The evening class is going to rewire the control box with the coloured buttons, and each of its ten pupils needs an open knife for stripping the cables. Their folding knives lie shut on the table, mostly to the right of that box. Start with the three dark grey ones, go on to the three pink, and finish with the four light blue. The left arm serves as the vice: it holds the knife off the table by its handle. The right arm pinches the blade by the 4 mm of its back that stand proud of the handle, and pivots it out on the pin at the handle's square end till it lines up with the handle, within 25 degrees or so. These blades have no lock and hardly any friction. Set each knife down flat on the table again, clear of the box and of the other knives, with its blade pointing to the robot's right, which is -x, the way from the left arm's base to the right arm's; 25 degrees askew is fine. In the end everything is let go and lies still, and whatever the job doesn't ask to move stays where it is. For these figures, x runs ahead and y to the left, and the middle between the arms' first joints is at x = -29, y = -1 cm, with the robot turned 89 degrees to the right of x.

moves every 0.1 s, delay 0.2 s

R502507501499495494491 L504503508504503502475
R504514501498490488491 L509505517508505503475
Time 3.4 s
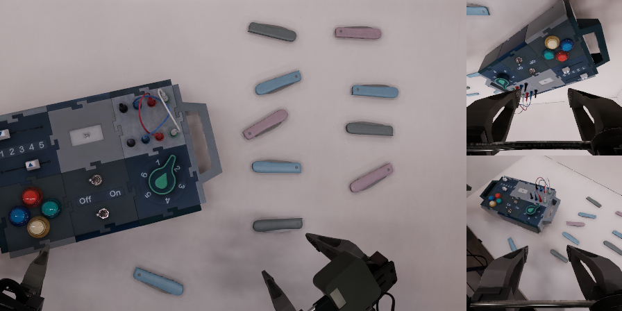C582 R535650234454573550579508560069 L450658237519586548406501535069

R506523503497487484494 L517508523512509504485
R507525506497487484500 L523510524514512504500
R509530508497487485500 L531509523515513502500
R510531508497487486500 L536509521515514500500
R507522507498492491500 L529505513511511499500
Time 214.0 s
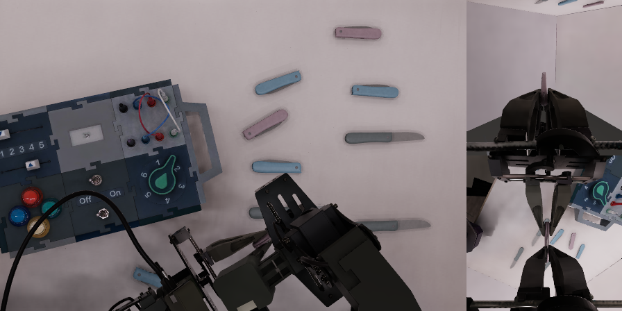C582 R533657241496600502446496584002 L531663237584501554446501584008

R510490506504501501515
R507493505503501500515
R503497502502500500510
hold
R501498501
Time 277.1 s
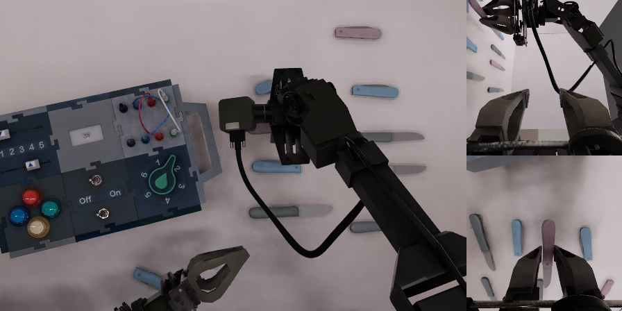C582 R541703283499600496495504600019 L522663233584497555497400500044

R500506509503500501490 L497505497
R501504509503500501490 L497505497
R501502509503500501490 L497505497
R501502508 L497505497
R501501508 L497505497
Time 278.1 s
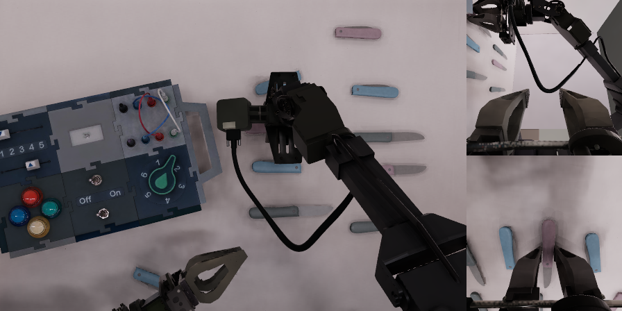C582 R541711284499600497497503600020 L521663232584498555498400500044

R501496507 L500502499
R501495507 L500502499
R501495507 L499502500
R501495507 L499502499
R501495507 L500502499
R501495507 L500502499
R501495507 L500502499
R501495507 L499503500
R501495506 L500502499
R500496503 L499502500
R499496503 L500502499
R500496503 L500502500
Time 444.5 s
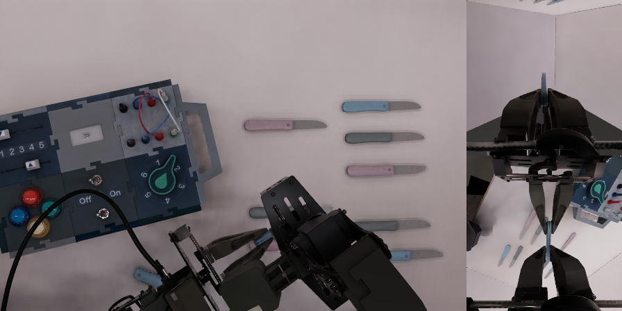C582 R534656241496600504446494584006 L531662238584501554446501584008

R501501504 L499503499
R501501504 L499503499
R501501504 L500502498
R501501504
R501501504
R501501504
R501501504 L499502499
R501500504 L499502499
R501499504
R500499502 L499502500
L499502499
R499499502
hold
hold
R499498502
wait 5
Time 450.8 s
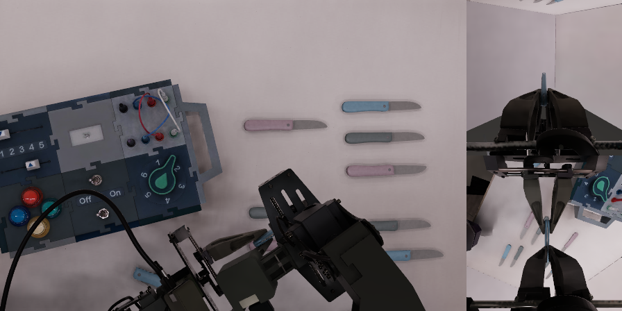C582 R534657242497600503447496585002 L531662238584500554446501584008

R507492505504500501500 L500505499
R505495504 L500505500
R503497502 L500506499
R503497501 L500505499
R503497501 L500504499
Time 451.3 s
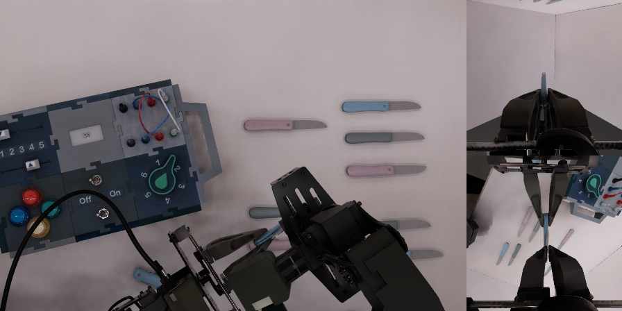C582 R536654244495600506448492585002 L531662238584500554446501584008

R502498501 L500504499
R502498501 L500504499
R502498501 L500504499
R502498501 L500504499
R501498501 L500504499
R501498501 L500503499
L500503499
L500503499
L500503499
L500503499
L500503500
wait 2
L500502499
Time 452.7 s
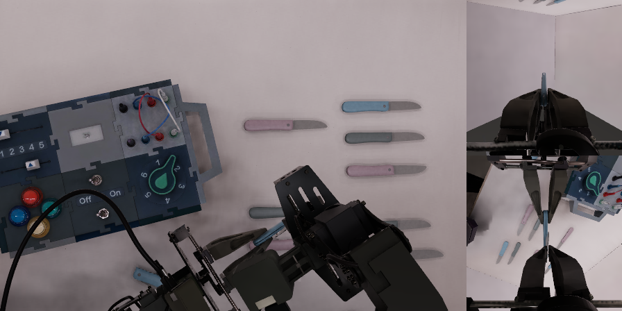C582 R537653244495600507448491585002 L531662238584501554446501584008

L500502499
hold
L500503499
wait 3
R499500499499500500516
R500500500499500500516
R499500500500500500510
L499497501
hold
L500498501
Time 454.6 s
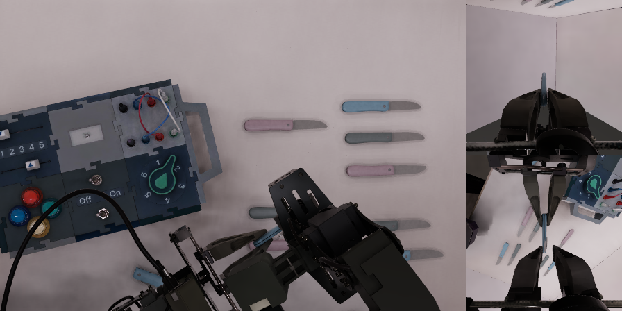C582 R535654243495600506447492585017 L531664237584502553446501584008

R495507497497500499500 L500498501
R496506498498500499495
R498504499499500499495 L500498501
R499502500499501499495 L500497501
R500502500499501499495
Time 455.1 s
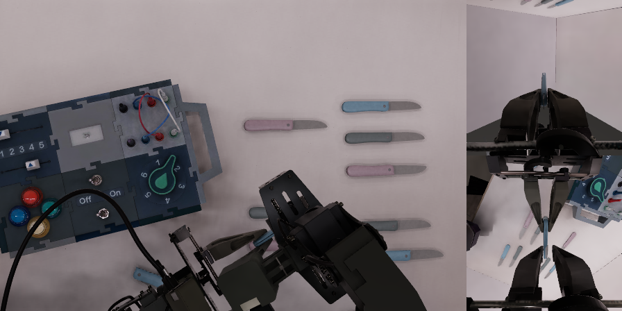C582 R534656242497600504447495585014 L531664237584502554446501584008

R500502500499501500495
L500497500
L500498500
L500498499
L500497500
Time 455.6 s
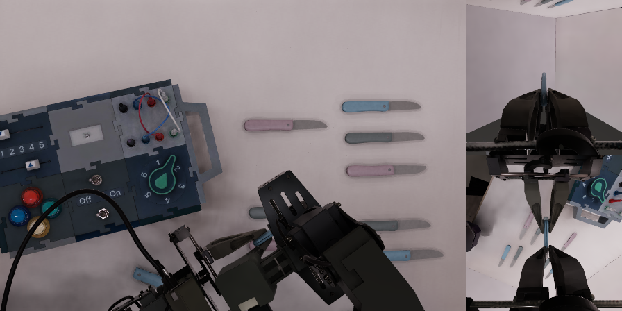C582 R534657242497600503447496585004 L531664238584502554446501584008

hold
R501501501500500499496
hold
hold
hold
hold
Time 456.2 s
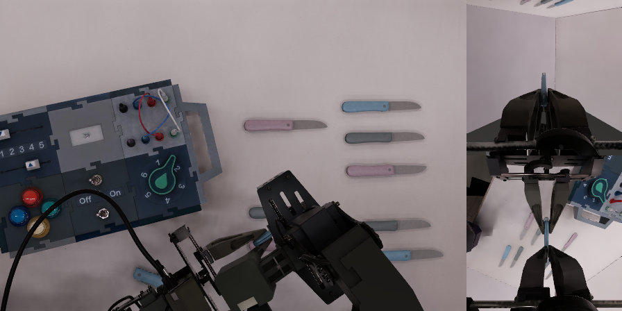C582 R534657242497600502447496585002 L531663238584502554446501584008

R501499501500500500508
L500497500
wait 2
R503497503501500500500
R506494505502500501500
R512490508504500502500
R520487512505501502500
R526489516506501501500
R531492519506502500508 L500502500
R534498520504502499500 L500502499
R535504519502503497500
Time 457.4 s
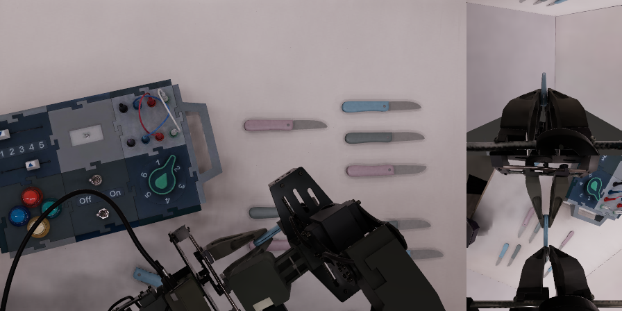C582 R537654244494600505446492584004 L531663238584502554446501584008

R530510515500502497500 L501501498
R525514513498501497500 L501502499
R520519510496500497500
R516522508495501498500
R509515505496500499500
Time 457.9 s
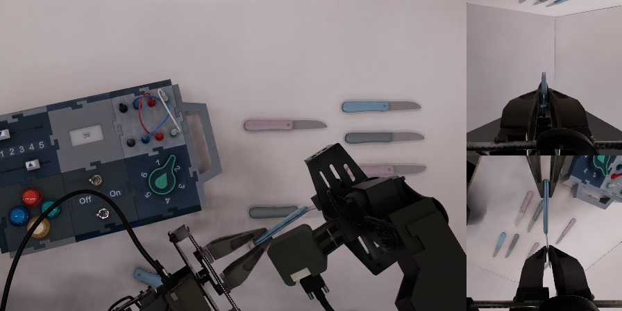C582 R548656251497600507447493584004 L531663238584502554446501584008

R505515502496500499500
R503515501496500499500 L500502499
R502515500496500499500 L500503499
R501511500497500499500 L500502500
R499509499497499499500 L500503499
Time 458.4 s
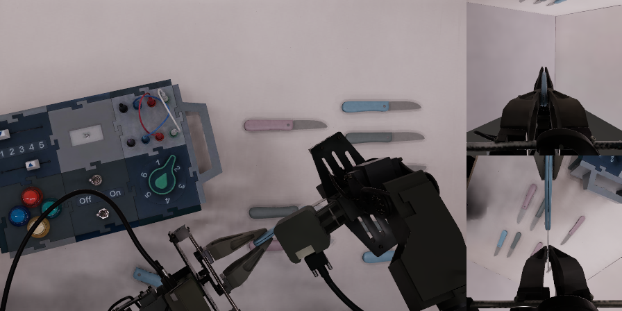C582 R551664253500600500447500585003 L531663238584501554446501584008

R499508499 L500503499
R498509498497500500500 L500502499
R497509498 L500502499
R498507498 L500502500
R497505498498500500500 L501502499
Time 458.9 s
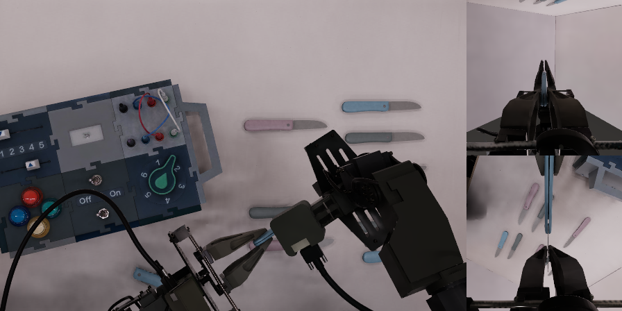C582 R552668253501600496447504585003 L531663238584501554446501584008

R497506497 L500502499
R497505497498499500528
R497502498499500500528
R497501498500500500518
R497501498
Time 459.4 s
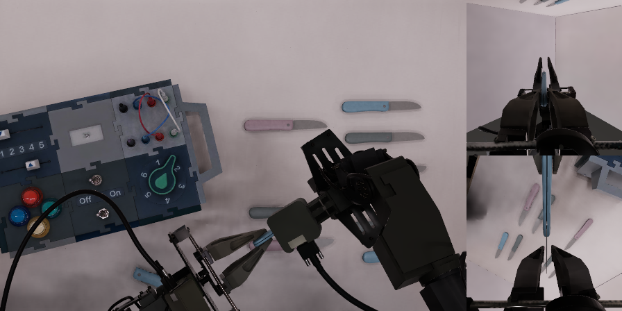C582 R551670253502600494447506585019 L531663237584501554446501584008

R497500498
R499500497
R499500497
R498500497
R498500497
R498500497
R498500497
R498500497
R499500497
R499500497
R498500497
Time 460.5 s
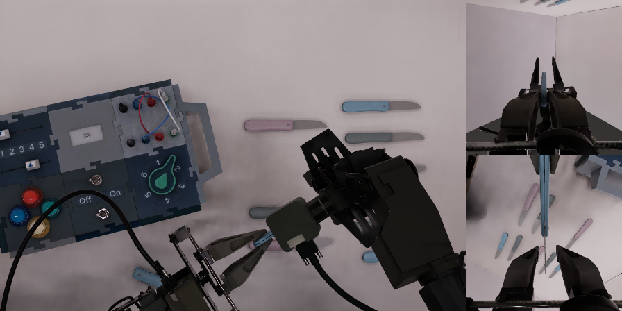C582 R551670253502600494448506585030 L531663237584502554446501584008

R498500497
R499500497
R498500497
R498500497
R498500497
R498500497
R499500497
R498500497
R499500497
R499500497
R499500498
R500500497
R500500498
R500500498
R500500498
R500500498
R500500498
R497490497502500501516
R495479496505500502516
R487471491507500502510 L501499501482500489493
R479468488507500503500 L501499500465500480493
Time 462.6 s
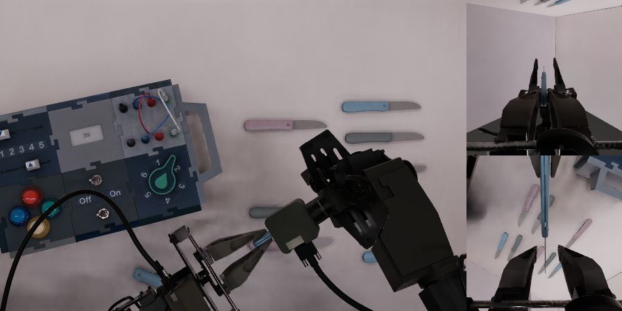C582 R550668253501600496447504585040 L531663237584502554446501584008

R481477489505499502500 L500500500469500482493
R480487488 L500499500469500482493
R480494489 L501498501467500481493
R479497488 L501499500468500481493
R484502490498499500500 L500498500470500482493
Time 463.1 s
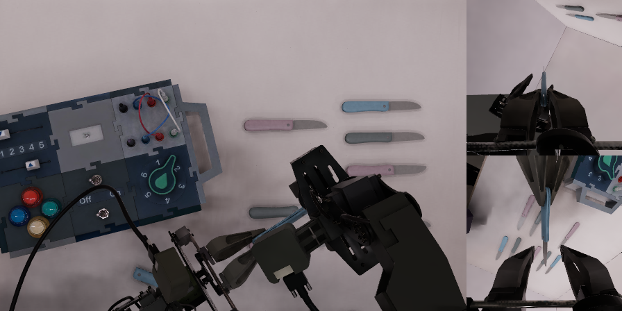C582 R543659249498600503448496585046 L531663237585502553454552572008

R489506492497500499500 L500498500472500483493
R492509494496500499500 L501498500476500486493
R493509495497500499500 L501498500480500488493
R495507496 L500498500486500491493
R496508496497500499500 L500499500481500489493
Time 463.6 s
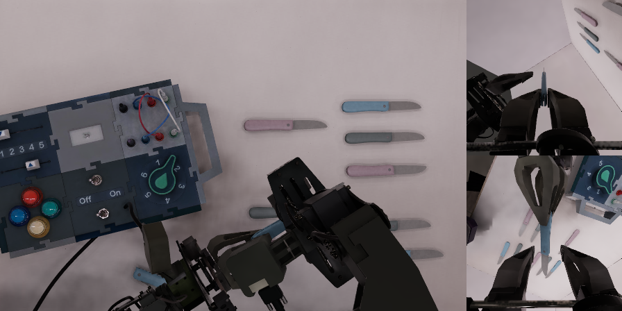C582 R537660245499600501447499585046 L531663237585502552474588539008

R497509496497500499500 L501497500475500485493
R497510496496500498500 L501498500471500483493
R497508498497500499500 L501498500478500487493
R498506498 L501497501489500493493
R499502500 L500498501497500498493
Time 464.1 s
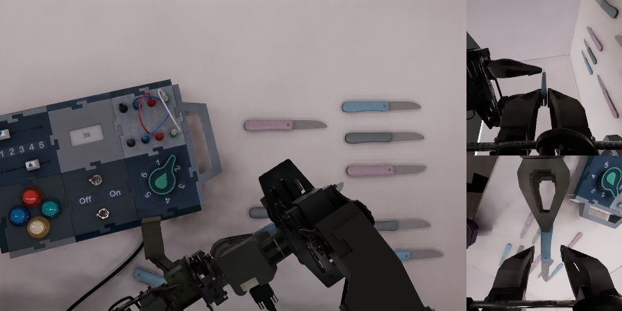C582 R536663244501600498447502585046 L531663237586501552496600505008

R499502499 L501498500
R499502499 L500497501
R500502499 L500497501
R500502499 L500497501
L500497501
L500497501
L501496500
L500497500
L501497500
L501496500
L500497501
L500496501
L500496501
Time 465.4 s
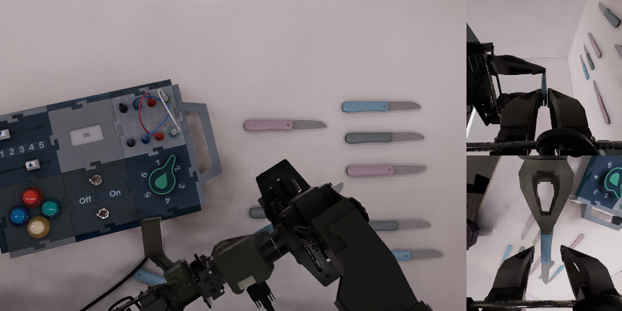C582 R536664244501600496447504585046 L531663237586502552499600498008

L500497500
L500496501
L500497501
L500496501
L500497500
L500497501
L500497501
L501497501
L500497500
L501497501
R500500497502503501488 L500496500
R500500495503505502488 L500497501
R499498497503504502460 L500497501
R499497498502502501465 L501496501
R499498500502500501479 L500497501
R499498500501500501482 L499497502
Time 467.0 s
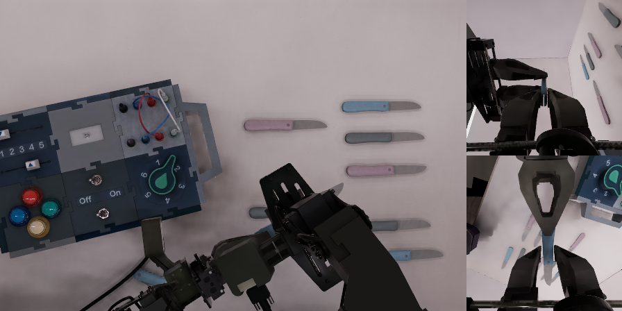C582 R536664243500600498451502587021 L531663237586502551499600498008

R499498500501500500482 L500497502
R499499499501500500482 L500497502
R498498499 L500497501501499499523
R498498500 L499497502501499499523
R499498500 L500497501501499499517
R500498500 L501497500
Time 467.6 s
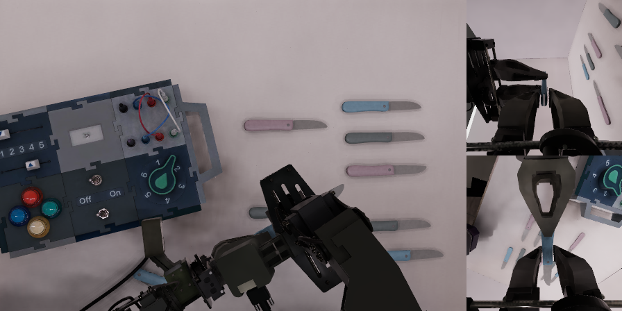C582 R536664243500600499451501587019 L531663237586501552500600498020

R500498500 L501498500
R500497501 L502499499
R499498500 L501498499
R506498507 L501498499500501500515
R513498513 L502499499500501500515
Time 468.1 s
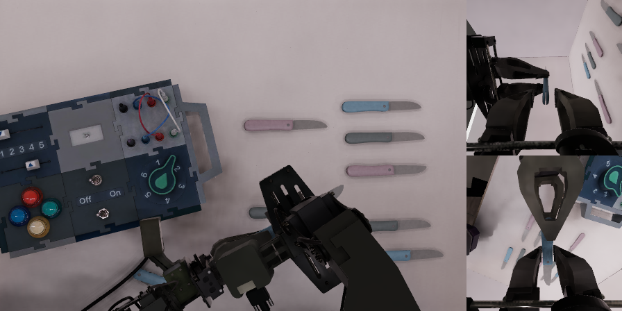C582 R536665242500600499450501587019 L530663238585501552500600498029

R516501520 L488500492501500500509
R516503527 L475500485
R514504530 L466500481
R511507535501504500490 L478499485
R509509541501507501490 L490499492
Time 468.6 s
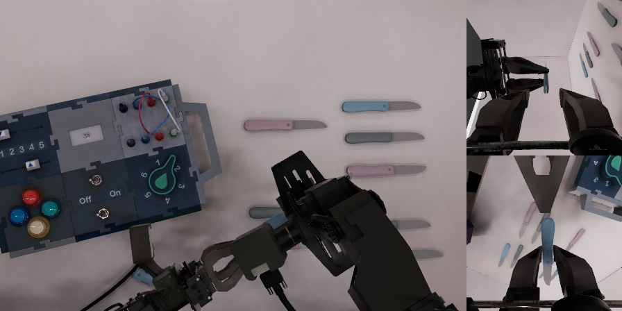C582 R540666248500600498450501587019 L526663235585501552500600498044

R508511541501509500490 L497498498
R506512541501509500490 L499498499
R503513542502509500490 L500499498
R503512541502509501490
R502514541502510500490 L501498499
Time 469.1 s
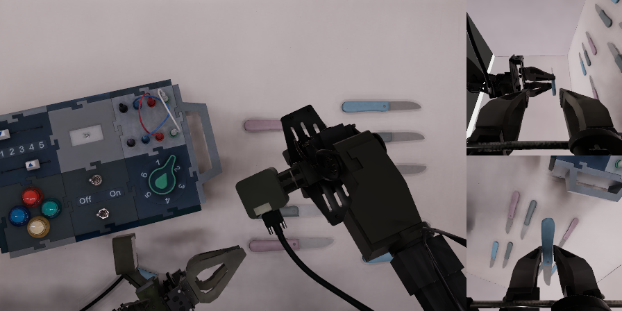C582 R543672263500600497459502591019 L522663232585500553501600498044

R501515541502510500490 L500499499
R500515539502509500490 L500499498
R501517539502509501490
R501518539503510501490
R501518537503510500490
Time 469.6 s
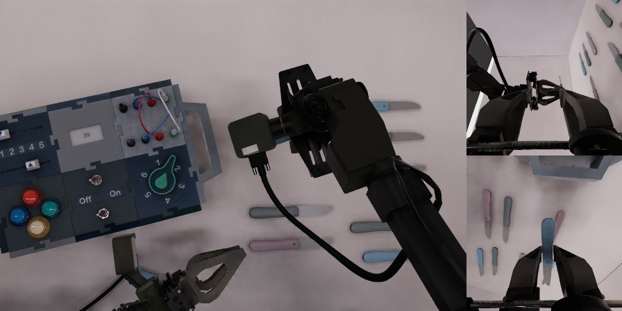C582 R542681279500600497471503596019 L522663232585500553501600498044

R499521534503510500490
R499523533503510500490
R499523531502509500490
R500523527502509501490
R502522521503510501490
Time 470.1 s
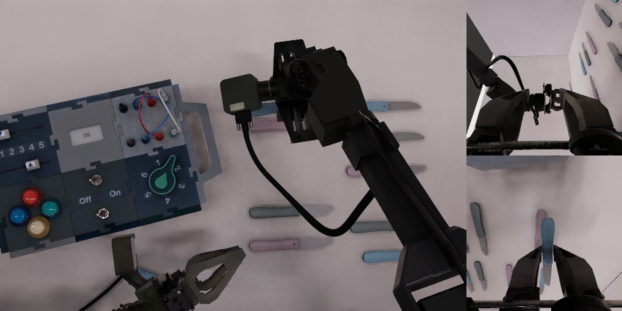C582 R541693291500600497485503599019 L521663232585500552500600499044

R502518518503510500490
R501508514503506500490
R501505512503503500490
R501504511503501501490
R501505510503501501490
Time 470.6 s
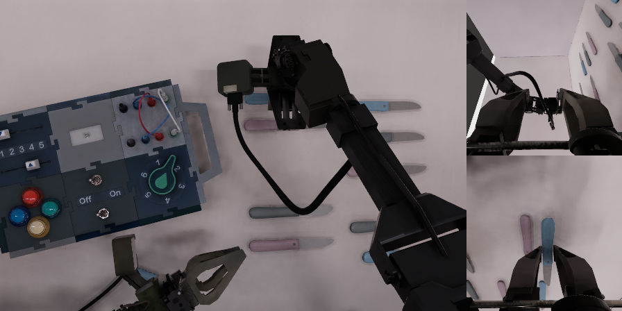C582 R541704297500600497496503600019 L522663232585500552500600499044

R502502510503501500490
R501500509503501500490
R501499509503500500490
R500499509503501501490
R501500509503501501490
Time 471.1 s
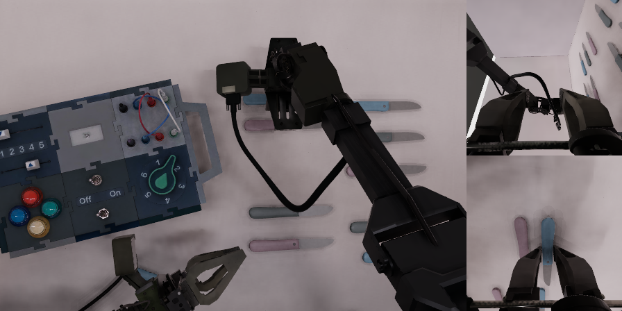C582 R541709297500600497497503600019 L522663232585500552500600499044

R501499508503500500490
R501496508503500500490
R501494508503500500490
R501495507
R501495506
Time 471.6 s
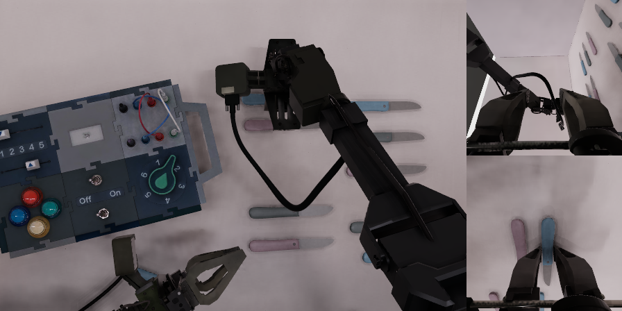C582 R541711298499600497497503600019 L522663232585500552500600499044

R501494507
R501494507
R501494507
R501494508503501501490
R501495506
R501494507
R501490507 L491496509500497500500
R501486506 L482492519499494500500
R501486506502500500518 L472490527499490500500
R501486506502500500518 L466490531499488500500
R501487507503501500515 L471492525499490500500
R501479509504501500500 L469493524499490500500
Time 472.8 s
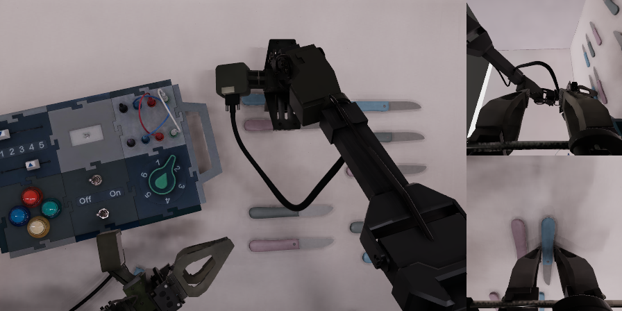C582 R541711297499600496497504600027 L516660236582500558501600500044

R501470509504500501500 L467492523499489500500
R500463510504500501500 L464492525499488500500
R498456508505495501500 L463492523499488500500
R496452506505489501500 L460492523499488500500
R495449505505486501500 L459493521499488501500
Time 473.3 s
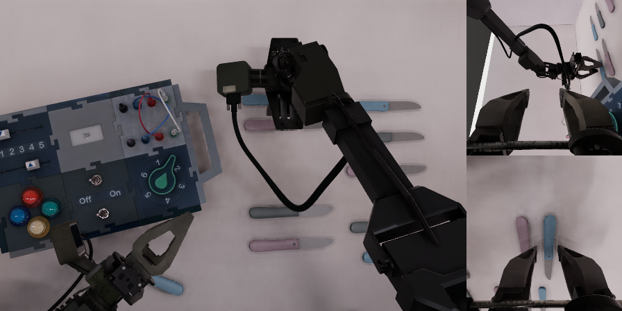C582 R541707297500600495497505600036 L502655245572499569501600500044

R496461504504490501500 L471497515498491501500
R490463495504489500524 L472497512499491500500
R485460488504487500524 L469498511498491500500
R481454483504485500514 L461496514499488500500
R484462489504488501500 L470498512499491500500
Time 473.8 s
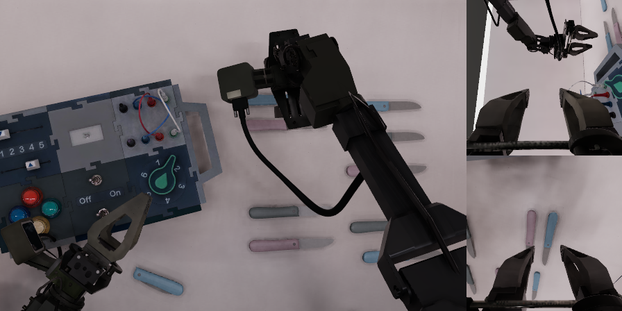C582 R540695295500600497481503598052 L489651251562499579501600500044

R484468484504489501500 L472498509499491500500
R482470479504488501500 L469498508498491501500
R476469474504485500500 L463498508498489500500
R480475480503488500500 L471500507498491500500
R480478479503488500500 L475501505498493500500
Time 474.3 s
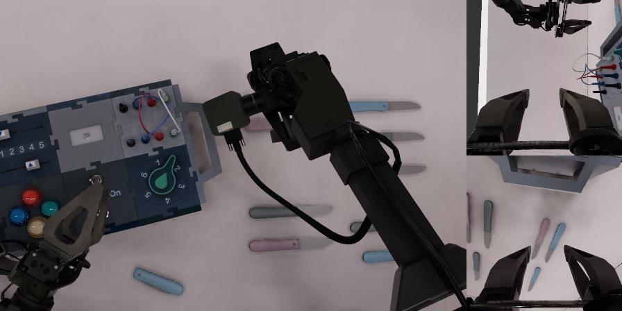C582 R533685285500600498463502593059 L475648254550499586501600500044

R480480476503487501500 L474501504499492500500
R476479471503485501500 L469501504499490500500
R480483478503489501500 L476502504498493500500
R480485477503488501500 L480502503498494501500
R479487474503487500500 L480502502498494501500
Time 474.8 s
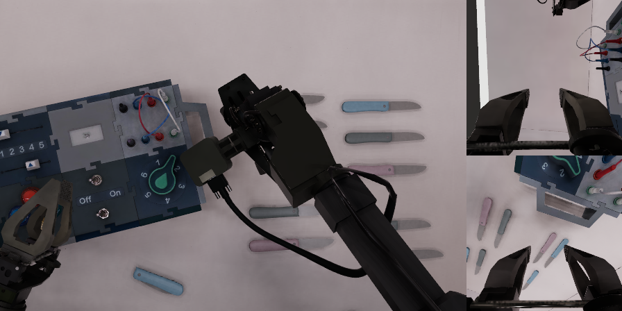C582 R525680273501600499446502584059 L464647255540499592501600501044

R476488469503485500500 L479503501498493500500
R480489477503488500500 L483503502499494500500
R481491477502488501500 L489504502498496500500
R480493474502487501500 L494504502
R476493469502485501500 L496505502
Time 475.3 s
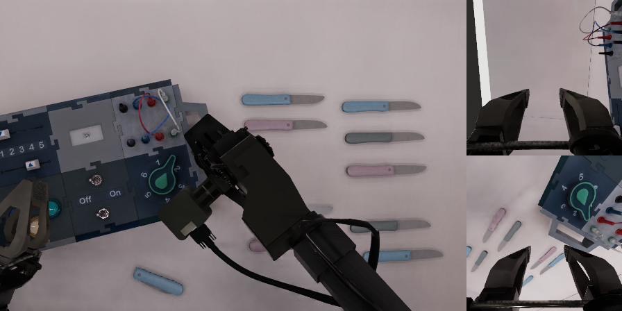C582 R516678261502600500431501573059 L457646255534499594501600500044

R480493476502488501500 L496505503
R480495476503488500500 L496505503
R480498474503488500500 L496505503
R475499469502485500500 L497505502
R480498477502488501500 L497506502
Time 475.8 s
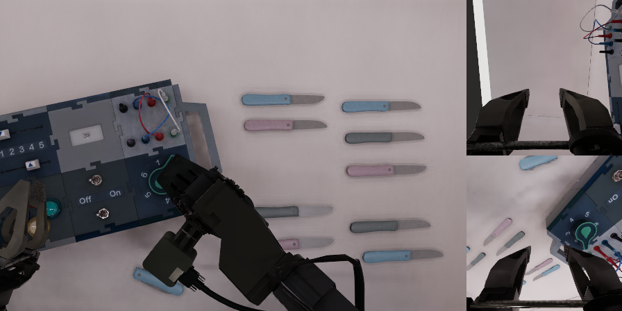C582 R509679249503600501420502559059 L457645255533499594501600500044

R481500478502489501500 L497505502
R481503476502488501500 L497505502
R476505470502485500500 L498504502
R481504477501488500500 L497505502
R483509477501488500500 L497506502
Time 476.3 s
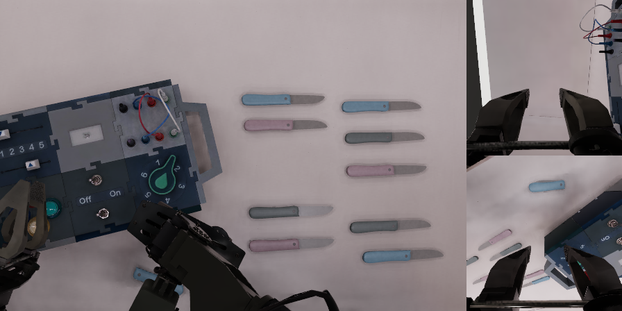C582 R500681236503600502410501544059 L457645255533499594501600500044

R483514476501487499500 L498505502
R480518471501485499500 L498505502
R484513477500488499500 L498506502
R485516480500486499500 L497506502
R486522481501484499500 L498505502
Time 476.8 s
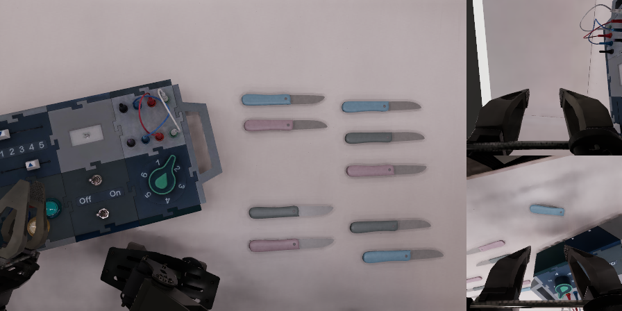C582 R492687224503600504403502526059 L457645255533499594501600500044

R486519483501485500500 L497505502
R488521483501482499500 L498504502
R490524487501479499500 L498505502
R494517493501485499500 L497506502
R497507496500472498500 L497506502
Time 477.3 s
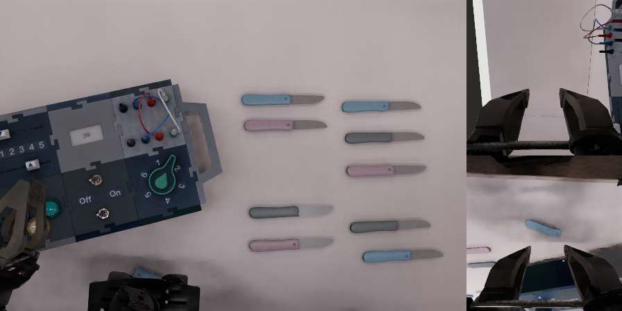C582 R487696216503600505400503503059 L457645255533499594501600500044

R500500500499457497500 L498506502
R500499500499446497500 L497505503
R500499500498444497500 L498506502
R500499500498444497500 L497505502
R500499500499445497500 L497504502
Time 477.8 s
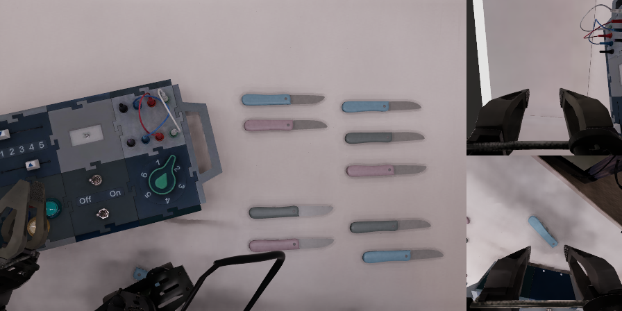C582 R488699214504600506416506445059 L457645255533499594501600500044

R500507501500466498500 L497505502
R501516501500486499500 L498506502
R501517500500496499500 L498506502
R501515500 L498506502
R502512500 L498505502
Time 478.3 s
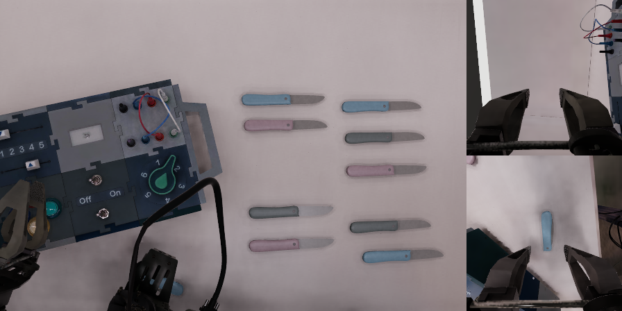C582 R488703214503600506458507409059 L457645255533499594501600500044

R502510501 L498505502
R502509501 L498505502
R501508501 L498505502
R501508501 L497506502
R501507501 L498504502
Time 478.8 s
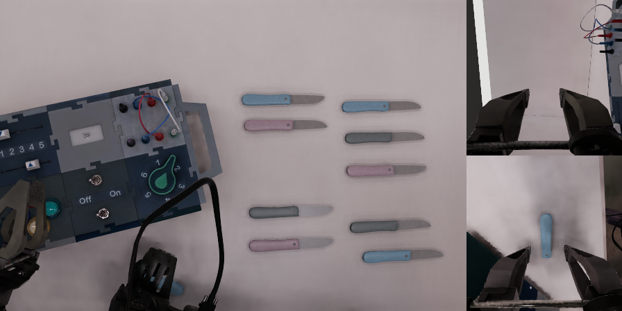C582 R488708213504600506459507409059 L457645255533499594501600500044

R501506501 L498503502
R501502501 L498503502
L498504502
L498504502
L498502502
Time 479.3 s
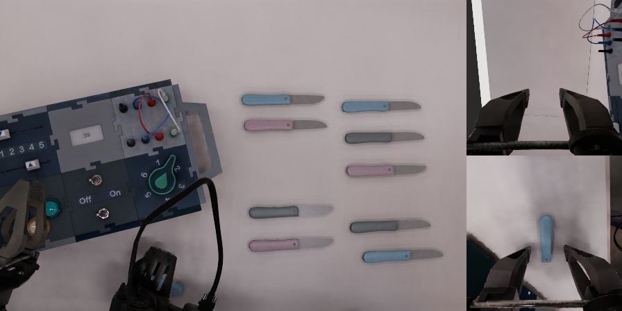C582 R488711213504600506460507409059 L457646255533500595501600500044

L498502502
L499503501
R502501501 L498503502
L499503502
L499503502
R502501500 L498503502
R502500501 L499503502
L498502502
L499502501
L498503502
L499503501
R502500501 L499503502
R502501500 L499503501
R503500500 L499502501
R502500501 L498502502
L498503502
L499503502
L499503502
L499503501
L498503502
R502500501 L499503501
R501500501501500500460 L499503501
R502500500501500500460 L499503501
R501500501501500500460 L499502502
R502499500500499500473 L499503501
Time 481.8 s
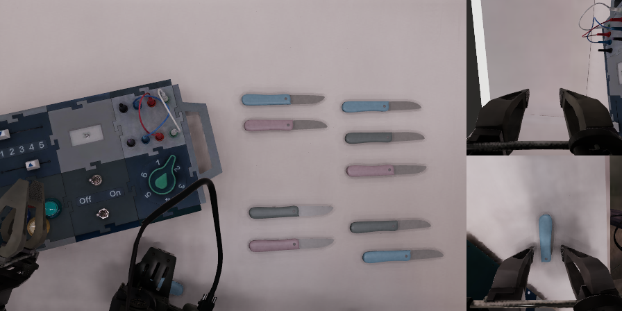C582 R488711213503600506460507409038 L456646255532500595501600500044

R502499501500499500480 L499503501
R502499501500500500480 L499503501
R502499501500500500480 L499503501
R502487502 L499503501
R504478502 L499503501
R506464504501507501490 L499503501
